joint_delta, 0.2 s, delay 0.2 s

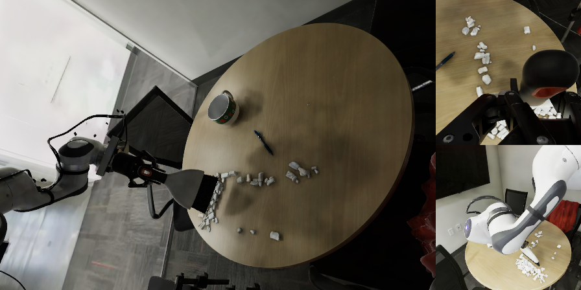R joints 32 45 0 -88 -29 90 -29, 518 167 245, -23 -73 -64, -95 31 -1, 39. Camera 282 -629 757, 38 67 -64, 12 -72 -68

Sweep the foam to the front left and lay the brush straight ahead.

R423376455277376690420461
